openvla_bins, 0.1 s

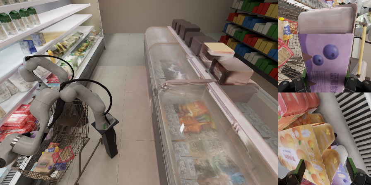R -1305 186 1884, -53 50 69, 73 69 6, 87. L -834 356 1061, -24 -6 97, -7 -99 -8, 66. Camera 1426, 0 -78 -62

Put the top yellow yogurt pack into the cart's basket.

132 128 130 127 129 127 254 128 128 128 128 128 128 163
